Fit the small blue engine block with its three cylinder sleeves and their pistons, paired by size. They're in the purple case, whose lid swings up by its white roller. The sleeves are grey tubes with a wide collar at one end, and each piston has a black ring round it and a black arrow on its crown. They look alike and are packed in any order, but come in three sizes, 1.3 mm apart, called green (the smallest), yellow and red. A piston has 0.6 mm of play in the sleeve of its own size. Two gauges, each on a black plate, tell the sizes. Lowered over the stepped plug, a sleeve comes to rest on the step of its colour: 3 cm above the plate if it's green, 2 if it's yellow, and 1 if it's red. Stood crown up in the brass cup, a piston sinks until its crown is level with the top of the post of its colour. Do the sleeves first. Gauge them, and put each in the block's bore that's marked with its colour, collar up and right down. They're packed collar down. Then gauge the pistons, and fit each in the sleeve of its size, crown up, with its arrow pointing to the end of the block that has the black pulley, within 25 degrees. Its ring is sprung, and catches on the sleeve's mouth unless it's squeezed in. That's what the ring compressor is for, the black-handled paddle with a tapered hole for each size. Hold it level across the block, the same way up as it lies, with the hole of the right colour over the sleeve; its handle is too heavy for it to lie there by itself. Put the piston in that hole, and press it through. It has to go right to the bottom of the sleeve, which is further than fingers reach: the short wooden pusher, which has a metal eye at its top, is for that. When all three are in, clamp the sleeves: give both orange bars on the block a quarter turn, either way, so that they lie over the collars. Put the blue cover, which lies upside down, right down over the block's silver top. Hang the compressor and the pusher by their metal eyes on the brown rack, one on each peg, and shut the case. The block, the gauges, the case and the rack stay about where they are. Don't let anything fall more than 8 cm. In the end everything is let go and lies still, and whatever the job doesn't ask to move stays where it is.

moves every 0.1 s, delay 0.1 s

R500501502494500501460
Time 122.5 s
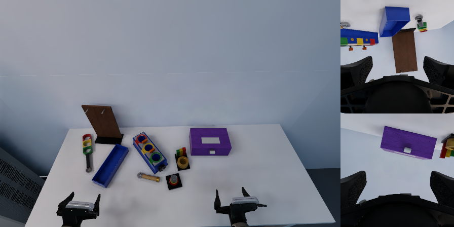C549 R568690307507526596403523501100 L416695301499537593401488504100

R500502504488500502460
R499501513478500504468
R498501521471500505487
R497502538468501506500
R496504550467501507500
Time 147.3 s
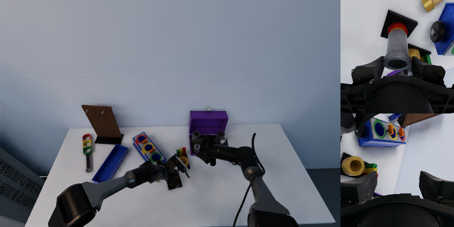C549 R535680348432555550475420554065 L508708328541585532440499580052

L499501500500500500523
L500501500500500500515
hold
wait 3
R498502498500497493500 L498488499
R495505496501495486500 L496477498
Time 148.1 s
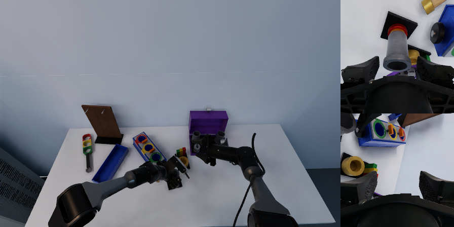C549 R534681348433556549473420554065 L508709327541586532440499580073

R490508493502490476500 L489469495497498499500
R487510491504488469500 L483463493495496497500
R485512489507486466500 L466471490486491494500
R484513488509485465500 L452480487478486491500
R483512488512484466500 L444492484472483490500
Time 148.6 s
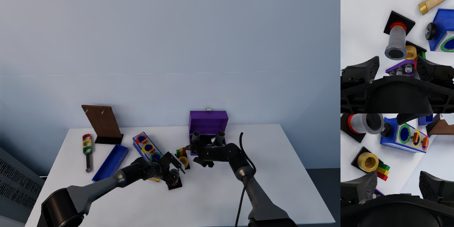C549 R529684343448575541437434541065 L501699325543586528435508575073

R483511489515483467500 L444498481470482489500
R483511490518482470500 L448500481471481486500
R482512489519481472500 L451500482473480484500
R481515489520479474500 L456499484475479482500
R480516489521477476500 L461498485478479481500
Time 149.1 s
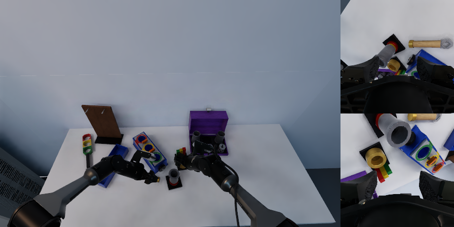C549 R519688336472583548405468502065 L477698319555583509421548537073

R479518490521475478500 L469496486482481481500
R477520490521473479500 L476495487485483482500
R480527496516477484500 L486493491490488485500
R484536502510483487500 L493493493494492489500
R490535505504491492500 L499493494497497493500
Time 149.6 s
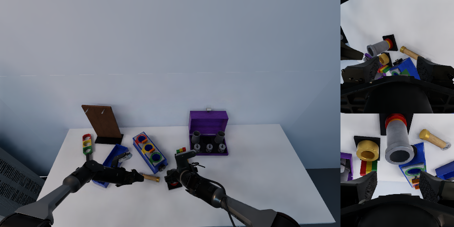C549 R510694333475576560406497465065 L466697317568573511426567508073

R494530504501496497500 L501494495499500495500
R496517503 L502494495499501496500
R497510502 L502495495499502497500
R499506501 L503495495499502497500
R500505501 L503495495499502497500
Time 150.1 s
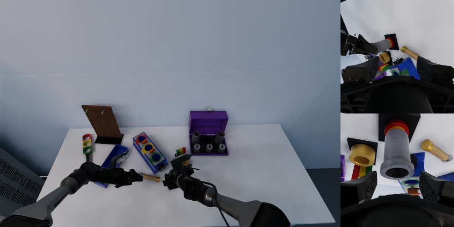C549 R508702334474575561409501460065 L466697316570570511429570505073

R500505500 L502496496
R500506500 L501497498
R501504500
R501503500
hold
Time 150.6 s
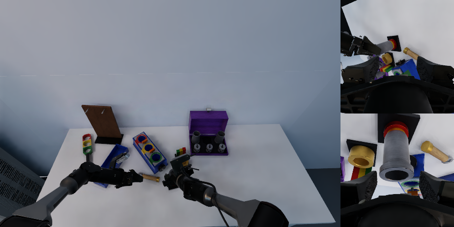C549 R508703334475575561408501460065 L466696315572569510430572506073

hold
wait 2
R501500502
R502499503
R501499502
hold
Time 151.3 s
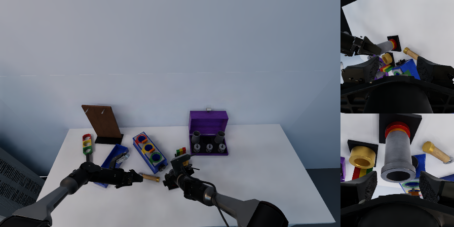C549 R508703334475576561408502460065 L466696315572569510430572506073

hold
hold
R499499500500500500473
R499499500500500500473
R499499500500501500485
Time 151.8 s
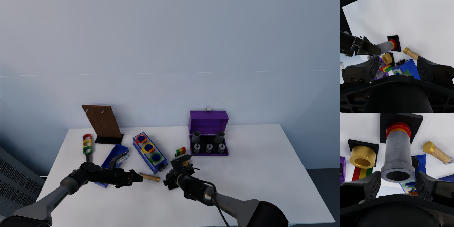C549 R508703334475576560409502460052 L466696315572569510430572506073

R500499501500501500488
R500499501500501500488
R500499500500501500488
R500493501
R499487502
R499479502
R499473501
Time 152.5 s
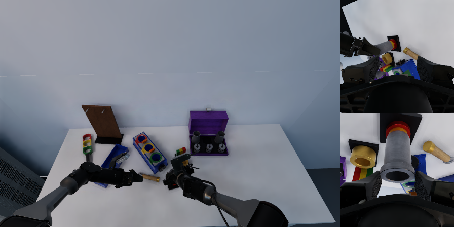C549 R508702335476577560408502461052 L466696315572569510430572506073

R496467505
R493464509502499499490
R481463526501498496490
R470464540499497494490
R461470551497496493490
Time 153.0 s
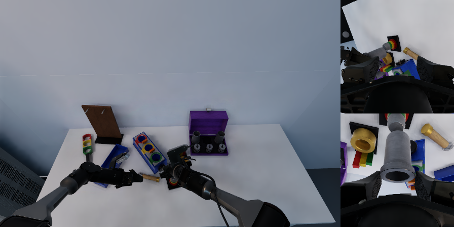C549 R504691340478578559408504461052 L466696315572569510430572506073

R459476556495495494490
R457481558495492496490
R457483558496489498490
R458489555497486500490
R459494552499484502490
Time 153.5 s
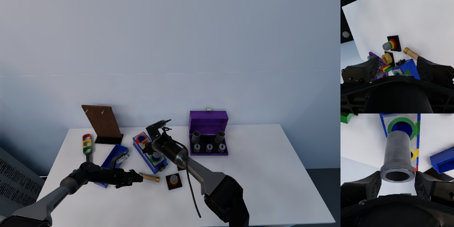C549 R482684363478583551413507452052 L466696315572569510430572506073

R470504538498486501490
R481511525498488500490
R493514511499492500490
R500512504501496500490
R502503503
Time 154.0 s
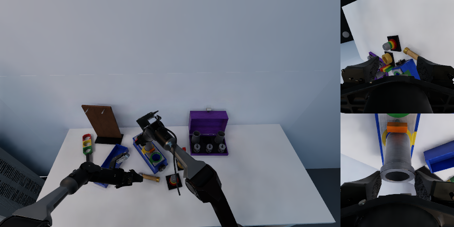C549 R471691375471586542422504438052 L466696315572569510430572506073

R502496504503500502490
R501490504503500502490
R501490504503500502490
R502489504503500501490
R502489504503500501490
R501490503503500501490
R501491503
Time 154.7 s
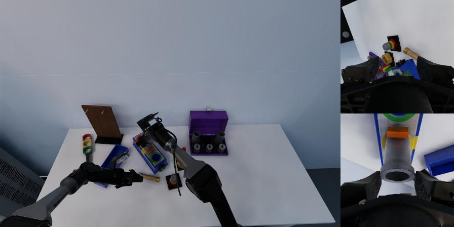C549 R471693375471586542422504438052 L466696315572569510430572506073

R500492502
R500496501
hold
hold
hold
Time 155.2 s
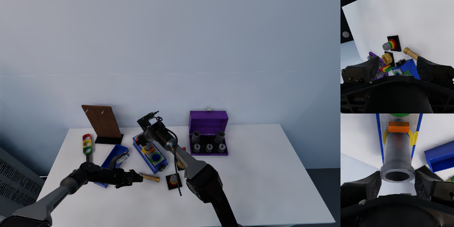C549 R471691376469585544422504438052 L466696315572569510430572506073

hold
R500503501
R499506501
R499507501499500500490
R499509501
R499511502
R498512503500500500490
R498513503
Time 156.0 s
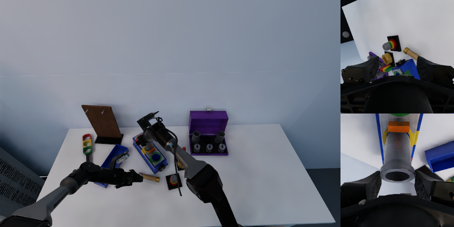C549 R471692376469584544422504438052 L466696315572569510430572506073

R500514500503500502490
R502513498505500504490
R502510497506500505490
R503509497506500505490
R503508496506500505490
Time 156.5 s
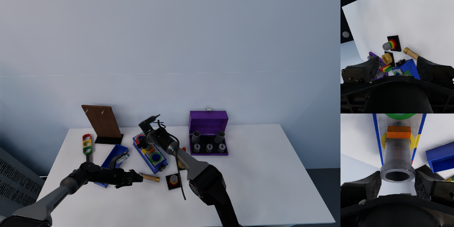C549 R471695376464579550422503438052 L466696315572569510430572506073

R502507497505500504490
R501508498503500502490
R500509499
R500510500
R500510500
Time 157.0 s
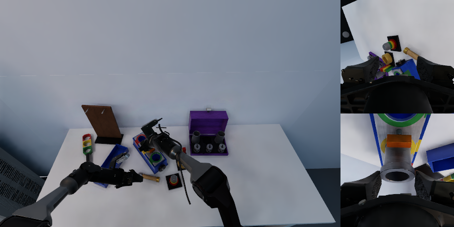C549 R472698375461575553422503438052 L466696315572569510430572506073

R500511500
R500513500
R500514500
R499515500
R499514500
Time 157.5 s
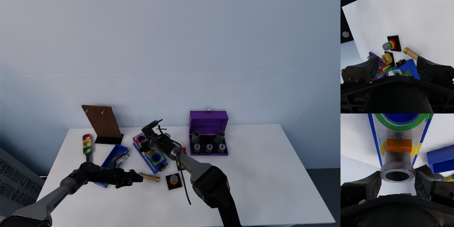C549 R472700375460574554422504438052 L466696315572569510430572506073

R499515500
R499517500
R499518500
R499519500
R499518500
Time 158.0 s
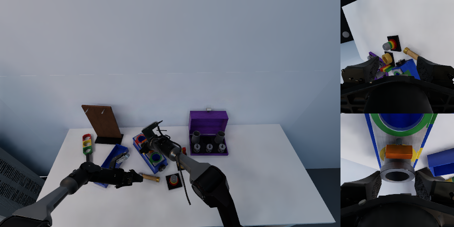C549 R472702375460575554422504438052 L466696315572569510430572506073

R499518500
R499518500
R499517500
R499514500
R499512500
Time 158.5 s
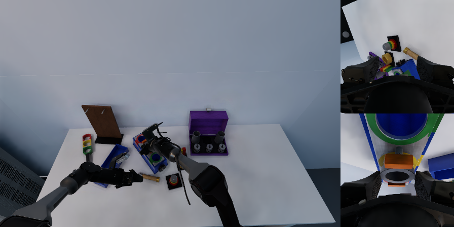C549 R472706375461575554422504437052 L466696315572569510430572506073

R499511500
R500510500
R500508500
R500505500
hold
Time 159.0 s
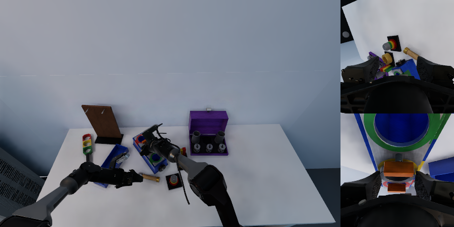C549 R472708375461575553422504438052 L466696315572569510430572506073

hold
hold
hold
R500499500500500500514
R500500499500500500511
R500500499500500500506
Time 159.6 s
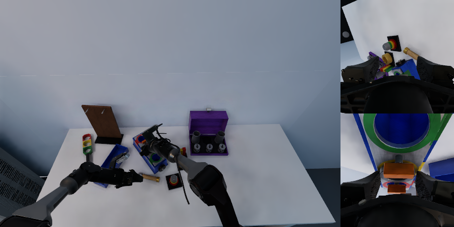C549 R472709375461575553422504438058 L466696315572569510430572506073

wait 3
R500489500
R499477500
R507469502500502500500
R515465504501504501500
R542473511499509501500
